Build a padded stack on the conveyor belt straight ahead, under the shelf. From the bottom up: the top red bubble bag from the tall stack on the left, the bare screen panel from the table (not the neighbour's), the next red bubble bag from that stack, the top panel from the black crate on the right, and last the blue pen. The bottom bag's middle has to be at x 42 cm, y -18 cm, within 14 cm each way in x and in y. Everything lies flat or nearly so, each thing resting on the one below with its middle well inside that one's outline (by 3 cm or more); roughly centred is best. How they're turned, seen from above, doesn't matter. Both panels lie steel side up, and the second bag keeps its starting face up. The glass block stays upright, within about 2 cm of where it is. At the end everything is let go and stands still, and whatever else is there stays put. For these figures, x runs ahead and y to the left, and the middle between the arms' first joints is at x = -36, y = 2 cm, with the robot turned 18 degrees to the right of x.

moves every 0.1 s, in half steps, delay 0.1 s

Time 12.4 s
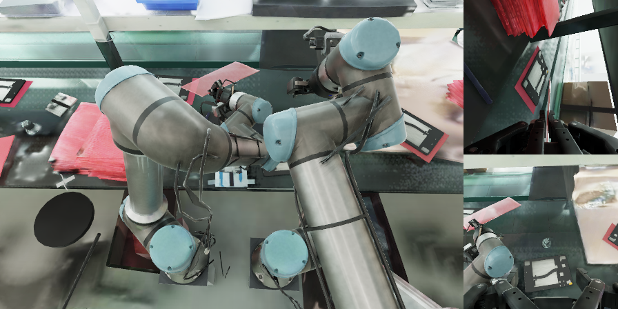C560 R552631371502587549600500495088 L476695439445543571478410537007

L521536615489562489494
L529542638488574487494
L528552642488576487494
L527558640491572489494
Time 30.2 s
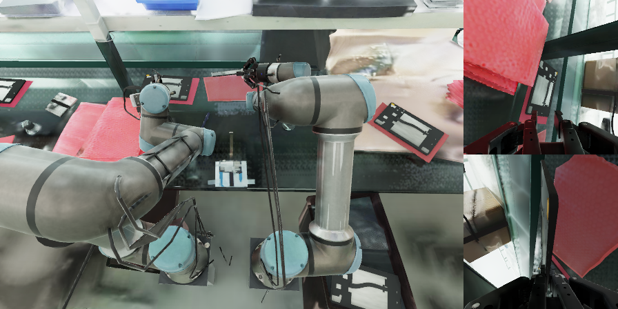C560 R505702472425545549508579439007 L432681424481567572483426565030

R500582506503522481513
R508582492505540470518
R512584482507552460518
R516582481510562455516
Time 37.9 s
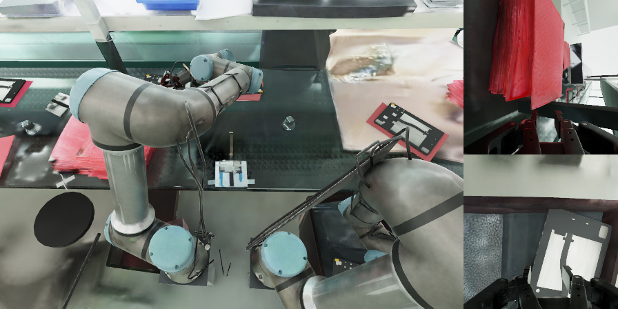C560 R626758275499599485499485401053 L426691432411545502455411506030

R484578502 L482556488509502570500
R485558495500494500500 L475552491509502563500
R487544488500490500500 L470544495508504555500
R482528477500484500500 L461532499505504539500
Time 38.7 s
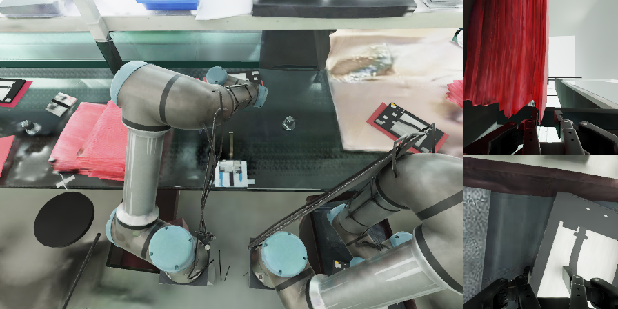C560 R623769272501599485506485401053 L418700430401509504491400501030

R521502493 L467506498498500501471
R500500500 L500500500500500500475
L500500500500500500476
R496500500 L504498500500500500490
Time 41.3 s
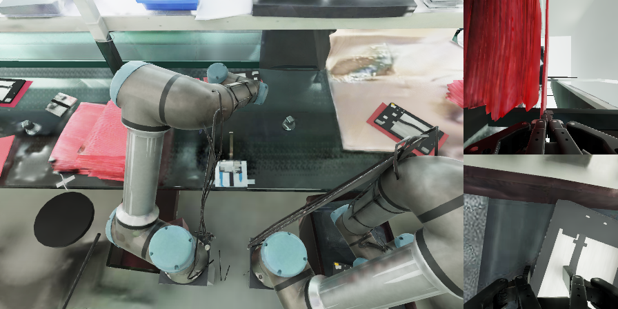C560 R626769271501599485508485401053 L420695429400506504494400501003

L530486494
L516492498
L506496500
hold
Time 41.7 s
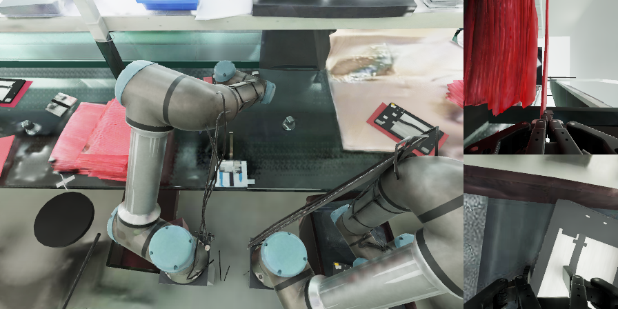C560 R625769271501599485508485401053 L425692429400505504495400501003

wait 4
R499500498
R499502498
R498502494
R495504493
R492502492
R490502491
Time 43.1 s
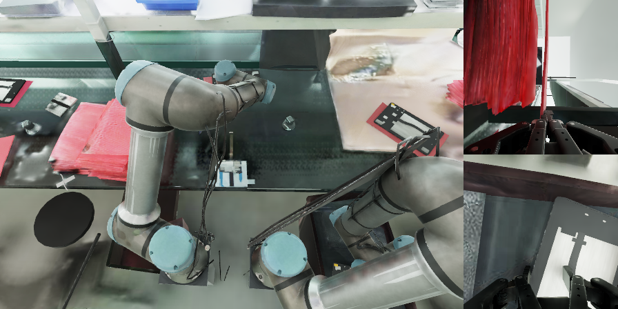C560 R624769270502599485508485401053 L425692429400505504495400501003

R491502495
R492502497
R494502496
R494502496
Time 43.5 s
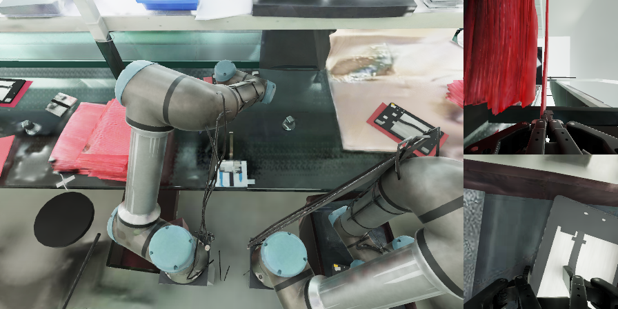C560 R624769269502599485508485401053 L425692428400505504495400501003

R494502496
R494502496
R495502498
R495502498
R495502498
R495502498
R495502498
R497502497
R497502497
R498502501 L521488483500500496498
R500504504500502500500 L543476467500500489498
R500504504 L585460460498504484498
R499506503 L620448459497506477498
R500500500 L500500500500500500498
L500500500500500500498
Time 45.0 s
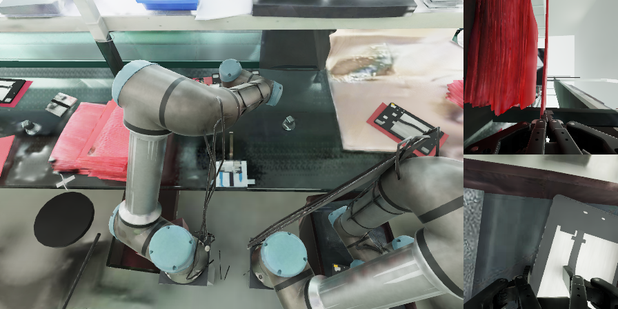C560 R624769269501599485507485401053 L433688425401510505490401502003

L474510506
R500498500 L483508505
R500490506 L493504503
R500490506 L497502503
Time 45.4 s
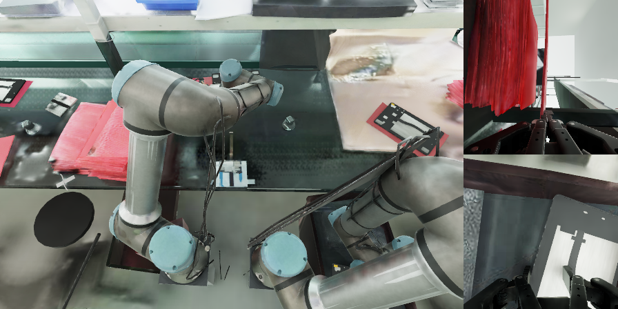C560 R624769269502599485507485401053 L432689425401510504490400502003

R500490506
R500494504
R502496504
hold
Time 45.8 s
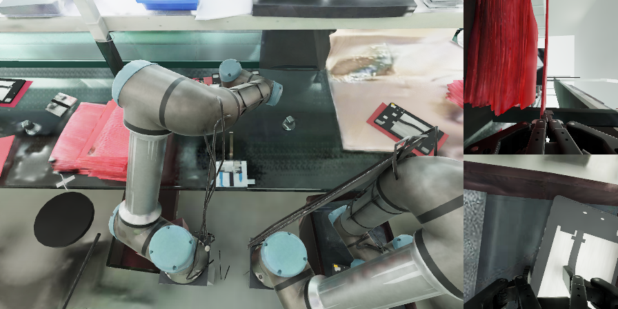C560 R624768270501599485507485401053 L431689425401509504491400502003

hold
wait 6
R500504500
R501504502
R502504499
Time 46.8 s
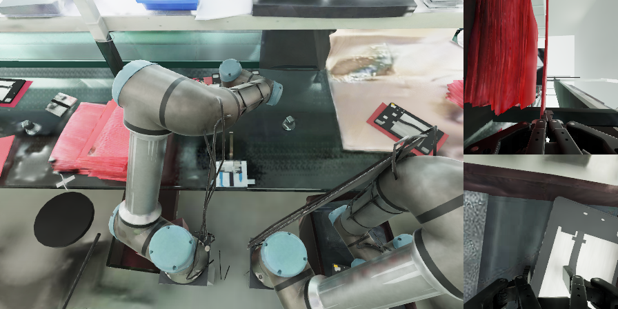C560 R624768270502599485507485401053 L431689425401510504491400502003

hold
hold
hold
hold
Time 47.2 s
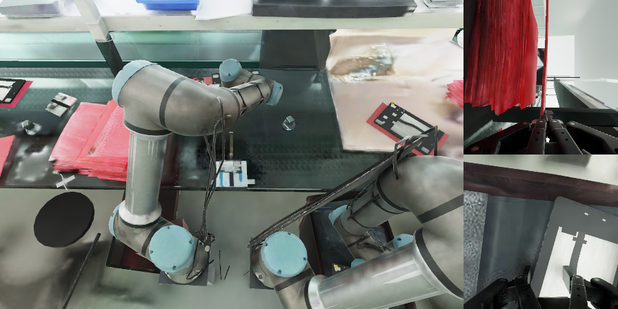C560 R624768270502599485507485401053 L432689425401510504490400502003

hold
R499502498 L539484488500502494498
R498504496 L580468478497506486498
R498504494 L621460495495512483498
R498504494 L649458516495518483498
R498504494 L665460543495522483498
R497502493 L675464562496526484498
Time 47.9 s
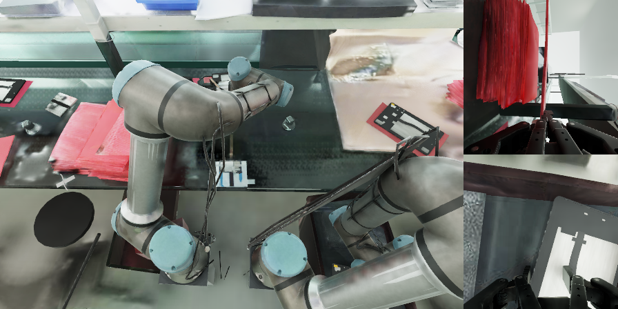C560 R624769270502599485507485401053 L446684425402516509484401504003

R497502493 L678472574496532484498
R497500493 L681482581494538485498
R497498493 L680498586489548485498
R497496493499500503500 L680510590488554486498
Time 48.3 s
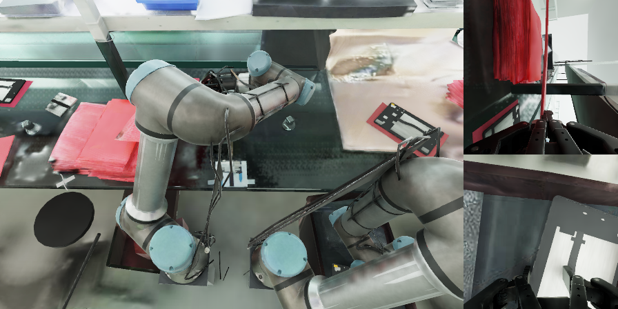C560 R624769269502599486507485401053 L467681434405523522478403509003

R497494493 L674524591486562486498
R498492494 L667532589486566486498
R500490496499500507500 L654534584486566486498
R500490496498502512500 L642534578487564488498
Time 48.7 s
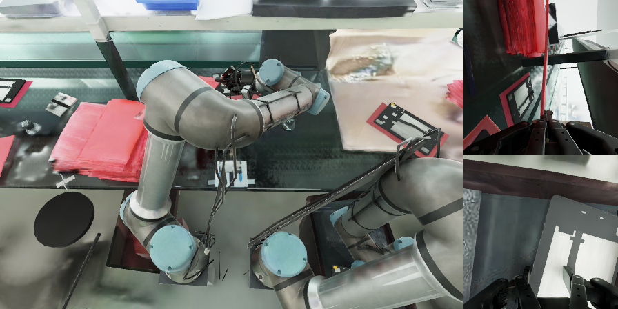C560 R624768269500599485507485401053 L488685445415531543476405521003

R498488496498502516500 L634532573487560490498
R498486496497502519500 L628532569487558490498
R498486496497502523500 L625532567487558490498
R498486496497502525500 L625536567487558490498
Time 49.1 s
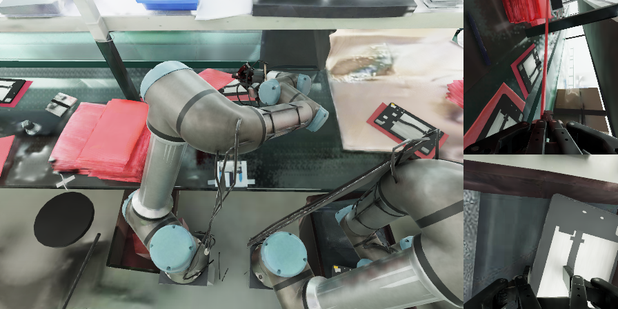C560 R624767268494599485508485401053 L504689454430538561477408532003

R498486494497502529500 L636540572487562488498
R498486494498502531500 L644542577487566488498
R498486494496502532500 L655546581484572487498
R498488494495500535500 L663548586484576487498
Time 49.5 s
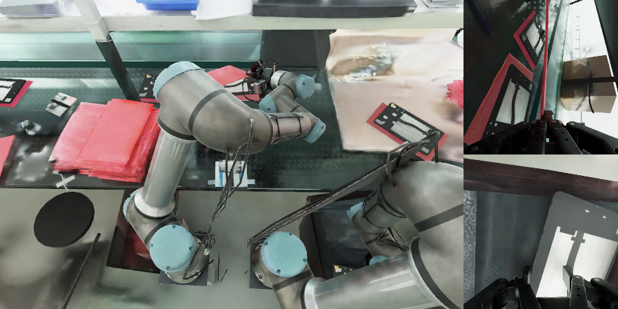C560 R624766268482597484509485401053 L520694463450546573482412543003

R498488494495500535500 L644556581487566488498
R498488494495500535500 L618566577490556491498
R498490494493502535500 L580576562493538494498
R498492494492502534500 L547584550497524497498
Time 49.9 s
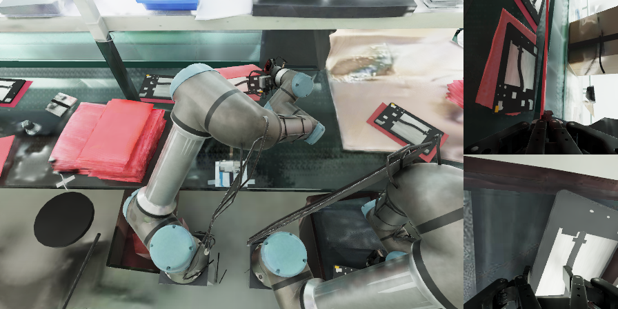C560 R624765268468593482511485402053 L536701472473552581491415552003

R498492494492502534500 L526590526497512497518
R498492494492502534500 L513592505497506499518
R496492495488504533500 L507594491495502498524
R495492493485506532500 L505596481491502499524
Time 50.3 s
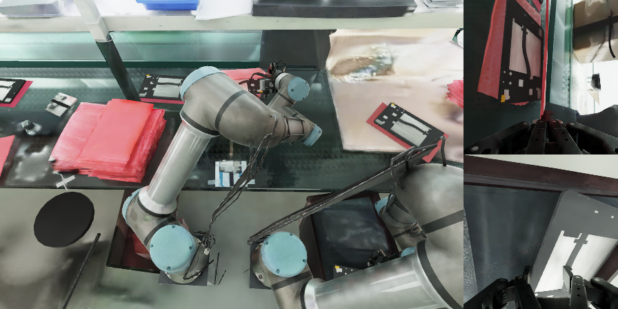C560 R624764268456587480512483402053 L540711475478553582492416553015

R495492493482510529500 L503596477488500498515
R493492494479512528500 L503594477487500499509
R493490494476516521500 L505572470489500500500
R493488494471518514500 L506550461494500500500
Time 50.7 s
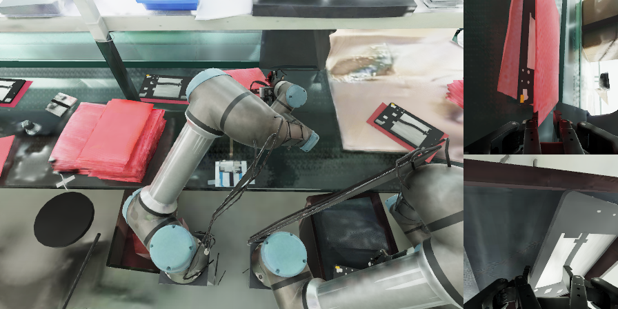C560 R623763268445580476510478403053 L540721472478557579492418557029

R492488497469520508500 L507526448
R492486497466522506500 L507508439
R493488499464522502500 L509466432
R493488499463522500500 L509432427
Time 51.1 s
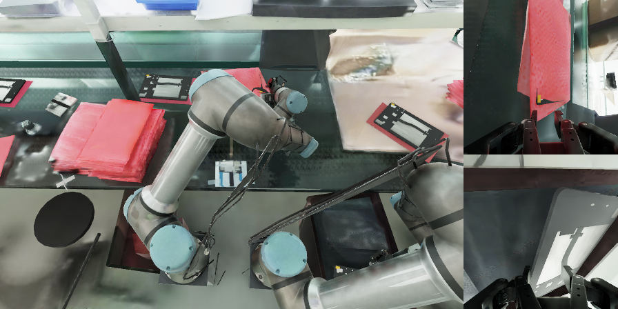C560 R623761267440575472502466406053 L541724466478558578492419558030

R491490499462522498500 L508418430
R492490501462520496500 L508412436
R492490501462520496500 L506434452
R493490503460518497500 L504456468
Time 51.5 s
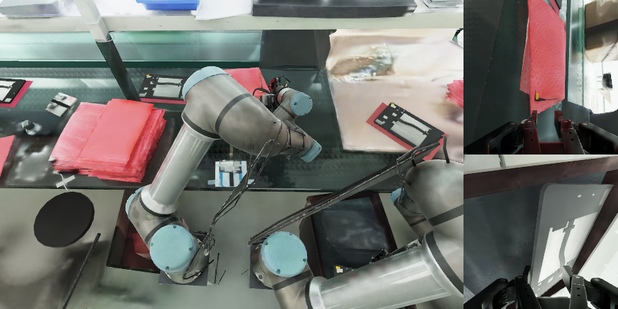C560 R622760268438571466493452412053 L542715458478558578492419558030

R493492503460518497500 L501476482
R495492504460516497500 L501488491
R496490506462514496500 L500494496
R498490505462512496500
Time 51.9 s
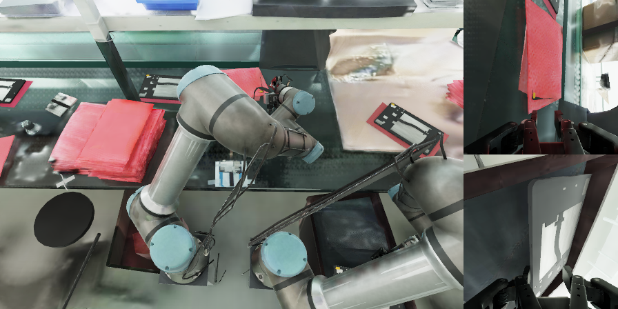C560 R621759268436565460486439422053 L542711456478558578492419558030

R498488505462510498500
R498488505462510498500
R498484505463506500500
R499484503464504502500
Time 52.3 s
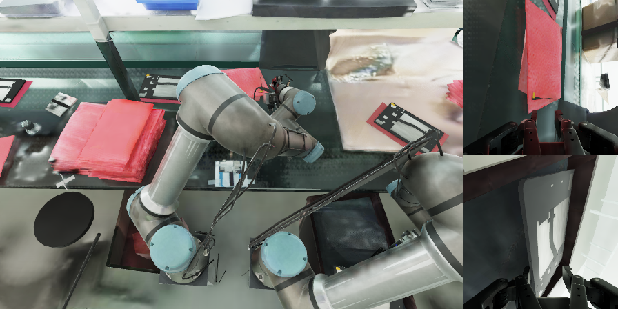C560 R621758268434559453482428433053 L542711455478558578492419558030

R499482503465502504500
R498480501466500506500
R500484500474500504500
R500488500482500503500
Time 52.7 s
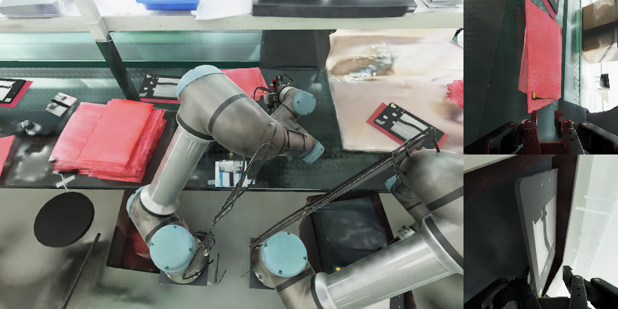C560 R621756269433551446483419444053 L542711455478558578492419558030

R500492500490500502500
hold
hold
hold
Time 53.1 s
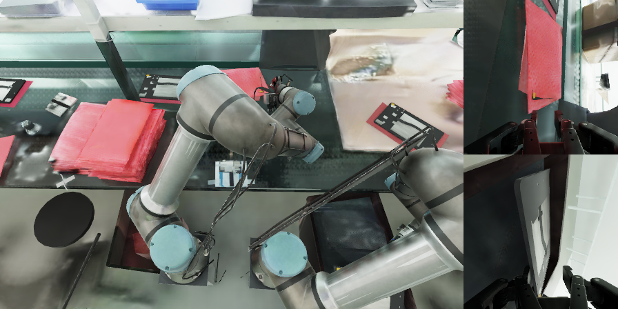C560 R621755269432548444483416448053 L542711456478558578492419558030

hold
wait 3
R500496496489498505500
R498490490478498509500
R498488479476496510489
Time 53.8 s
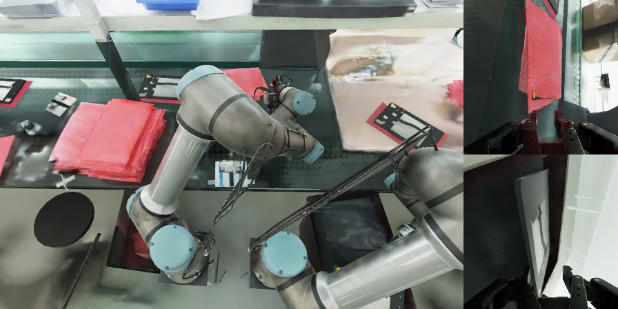C560 R621755269432547443484415449053 L542711456478558578492419558030

R497488471479496511489
R499494477489496509472
R502500484497496508472
R503502492506498504462
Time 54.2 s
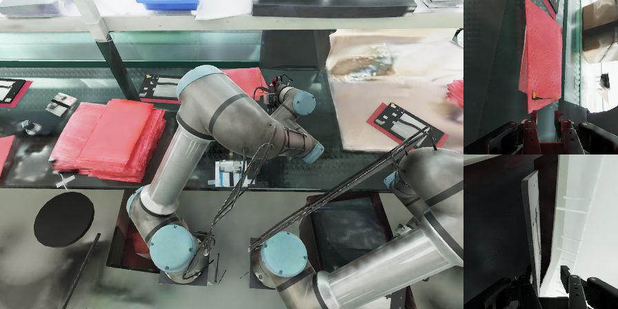C560 R621753266432539438489411456042 L542711456478558578492419558030

R503500497513498501466
R503500501519500499468
R502500504522500495475
R501496502522500495485
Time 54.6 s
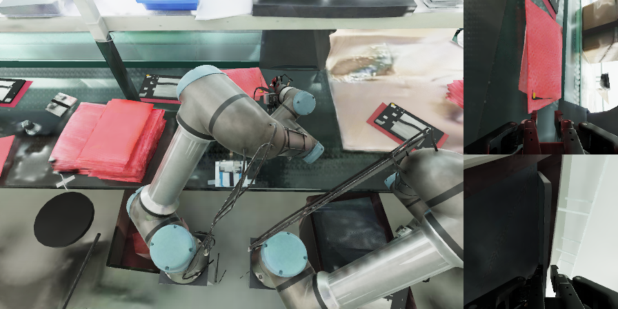C560 R621754266432542440490413451008 L542711456478558578492419558030

R500494500520500496492
R498490496516500498493
R500488494514502497493
R500472500510502498493
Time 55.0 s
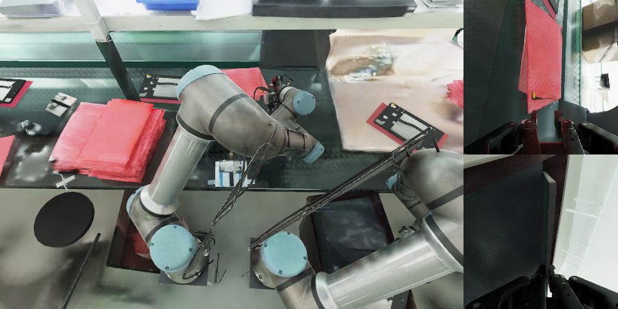C560 R621753266433547443489417445007 L542711456478558578492419558030

R502458506506502498493
R503434512
R503414518
R504410520
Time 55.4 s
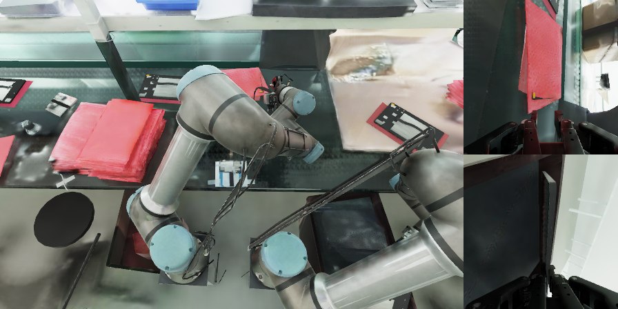C560 R621748266433549444488419443006 L542711456478558578492419558030

R505412522
R503434518
R503456512
R501474508
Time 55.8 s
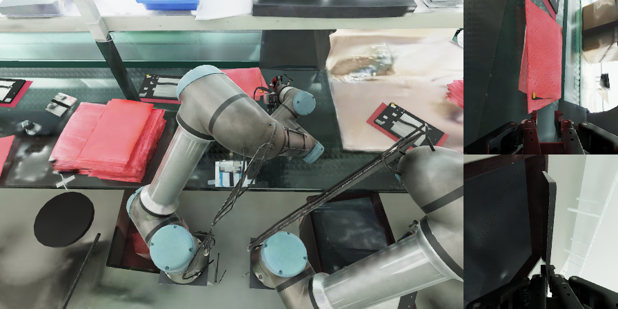C560 R622738268433549444488419443006 L542711456478558578492419558030

R500486504
R501492502
R501494502
hold
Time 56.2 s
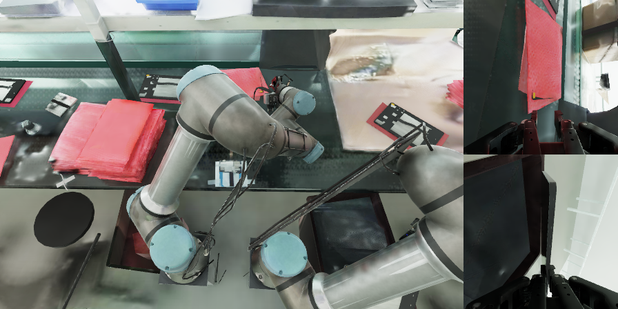C560 R622737269433549444488419443006 L542711456478558578492419558030

hold
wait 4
R508490508500488500493 L487478484
R516476517500478500493 L476456467
R534450536500456500493 L454420435
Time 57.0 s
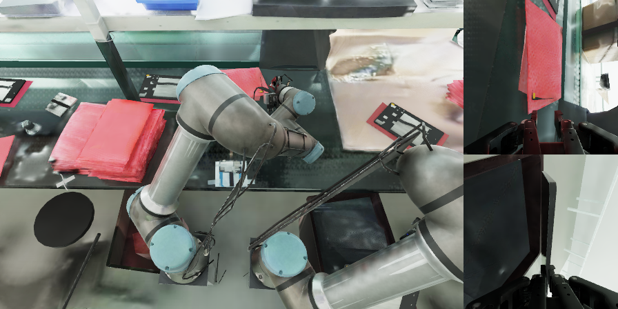C560 R622736269433549444488419443006 L542711455478558578492419558030

R549426551498438501493 L437390409
R565402568497420499493 L416374390497500499500
R577386581496406500493 L398366380496502500500
R579378597496396500493 L377372375493502499505
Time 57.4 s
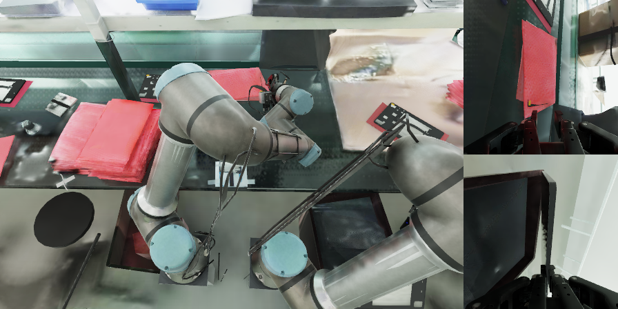C560 R628727276451549428504419442006 L534697444478559578492419558030

R575376610496390500493 L362382375490504497505
R561382626496388500493 L346398378488506496510
R548388643496386500493 L332412381485506495510
R528402664497386499493 L321428386483508496512
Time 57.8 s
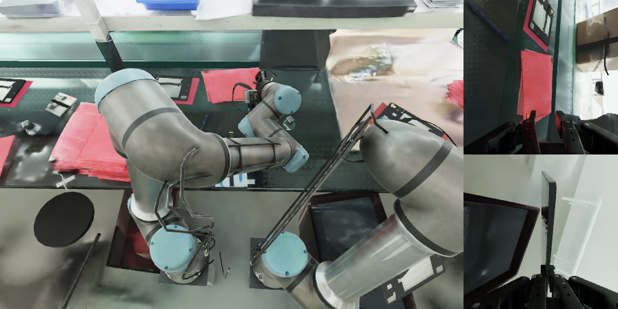C560 R636714287483548414526418449006 L520684431480561576492421561034

R512412681497386499493 L314438389483508496511
R489426699497388499493 L310446390483510496512
R472438715499388498493 L306448392481510495511
R456448724499390498493 L306450392481510495512
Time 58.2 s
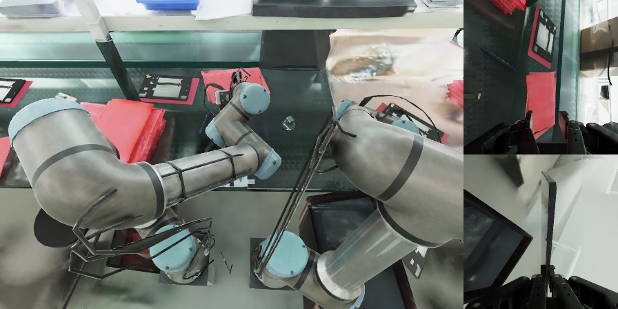C560 R638702311529547417547417470006 L495675416484567572493426567046

R446454730500392500494 L306452392481510495511
R436460732500394500493 L306452392481510495512
R427464731500394500494 L306452392481510495511
R412466729500396500493 L306452392481510495512
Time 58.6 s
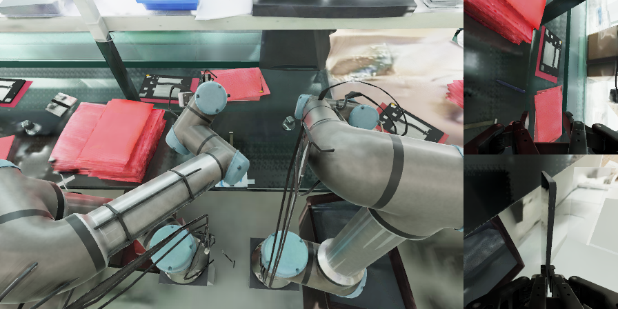C560 R632697339563547438556417493006 L471668404489573567494432573057

R400470725499396498493 L306450392481510495511
R385472718499398498493 L308450391481510495512
R373476712499398498493 L308448391482510494511
R359480703499400498494 L308444391482510494512
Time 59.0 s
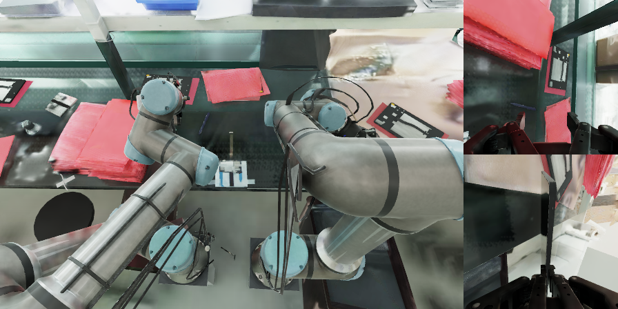C560 R620693366583547470554417517006 L448663391493579561496439579068

R348482697499402498493 L308444391482510494511
R337486686499404498493 L309444393482510494512
R327488677499406498494 L311444392482510494512
R319490670499408498493 L330448403485508495510
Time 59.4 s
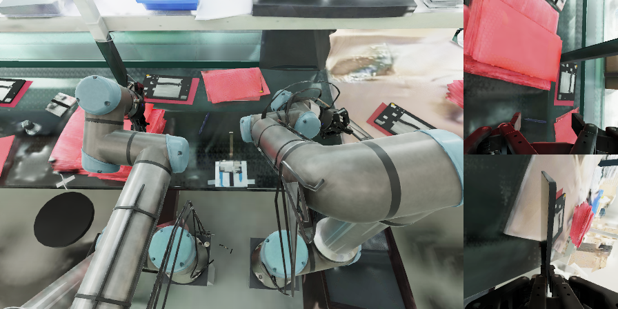C560 R602692390588547505542417537006 L424657379497584554498445584079

R315492665499410498494 L350456415487508495509
R313494661499414498494 L395468439492504497500
R312498658499418498494 L433478463495504498500
R313500655500424500494 L463488478
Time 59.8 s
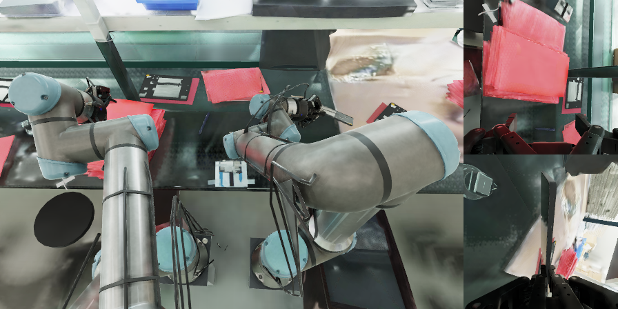C560 R580691410580547537526417550006 L408652369500586550500450586088

R315504654500430500494 L481492491
R317508653500438500494 L492496497
R318510653500444500494 L496498500
R320514652499452498494
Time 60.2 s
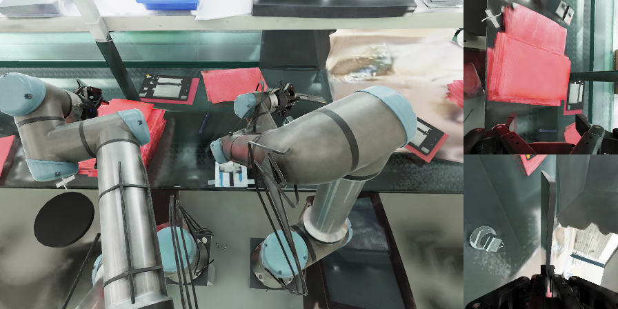C560 R558691428567548557511418556006 L406651368500587550500450587088

R322518651497458499494
R322522651497464499494
R324524650497468499494
R325524648497472499494
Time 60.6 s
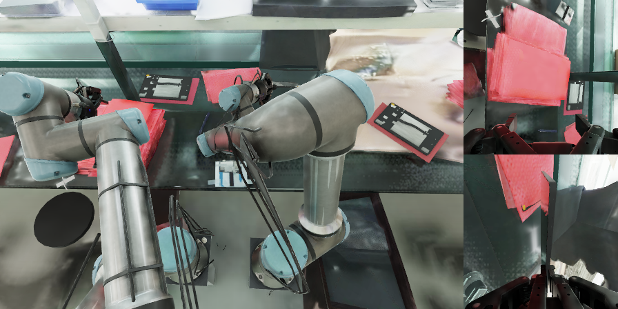C560 R537693447556548567501418557006 L405651368500587550500450587088

R325526648497474499494
R334532644497476499494
R341538639498476501494
R380556614498482501494
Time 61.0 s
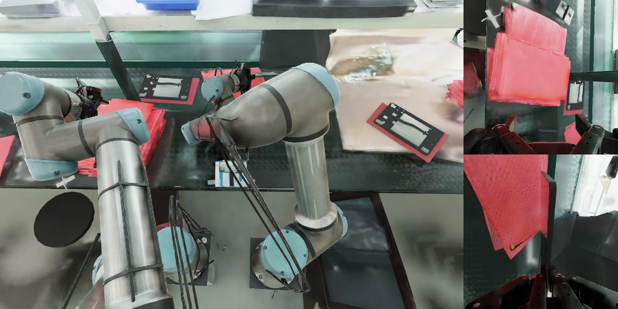C560 R516696464549549573495419558006 L405651368500587550500450587088

R415572589498488501494
R449582555499488503514
R473588529498488505510
R485586506497478514517
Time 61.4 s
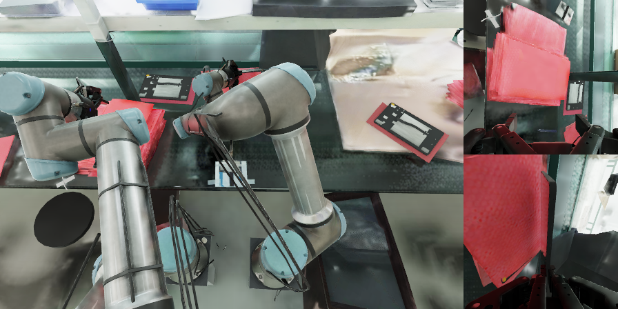C560 R506704474544550575492419558006 L405651368500587550500450587088

R492584492497466523516
R495588483495456530516
R495588478494448537509
R495580478496448536509
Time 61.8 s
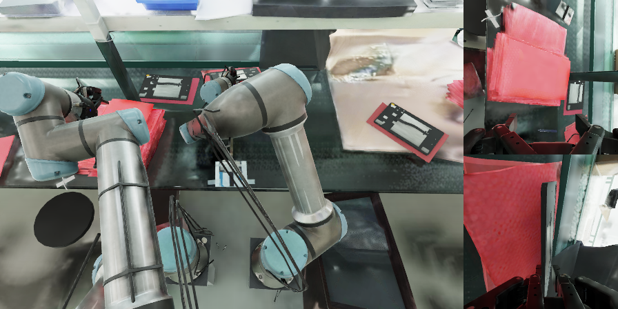C560 R505715474527555579492419558023 L405651368500587550500450587088

R494572481496452532506
R499550472497466523500
R502534462497478514500
R507514449499488509500
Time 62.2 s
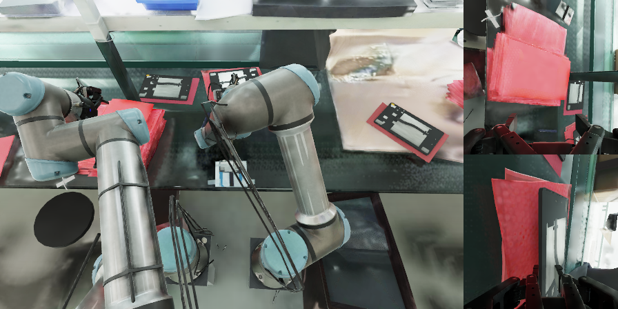C560 R504722471505558581492419558029 L405651368500587550500450587088

R510498440500494504500
R513460432
R513430426
R510418431
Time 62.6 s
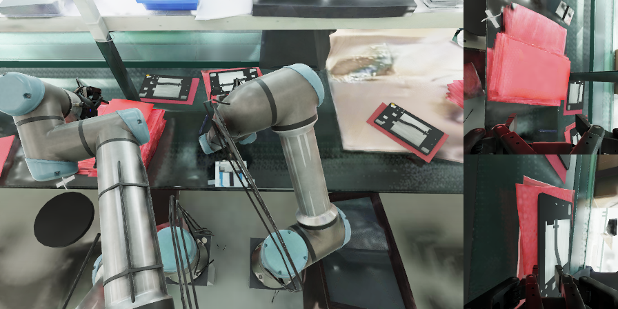C560 R505721464502558581492419558029 L405651368500587550500450587088

R510414435
R509436453
R507458469
R503478481
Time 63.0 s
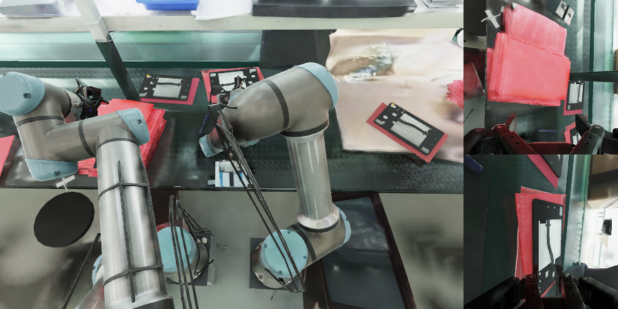C560 R506712457502558581492419558029 L405651368500587550500450587088

R503490490
R500496496
hold
R501504502
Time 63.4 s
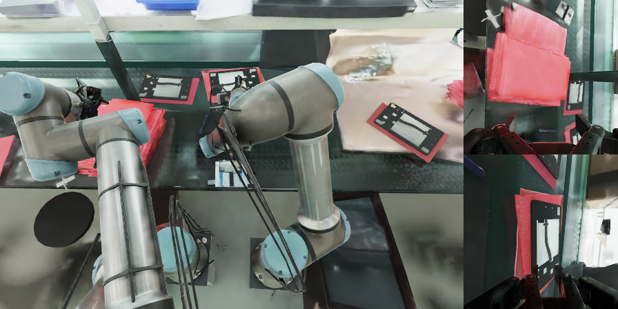C560 R506709455502558581492419558029 L405651368500587550500450587088

R500504504
R500504504
R500504504
R501504502
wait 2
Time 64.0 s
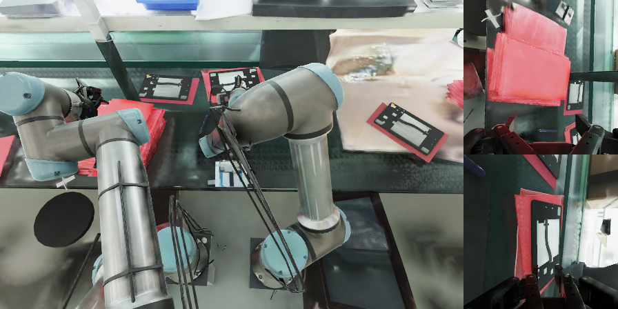C560 R506710456502558581492419558029 L405651368500587550500450587088

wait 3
R492500492499508507500
R483500485499516513500
R467502472498532527500
R452502461496546538500
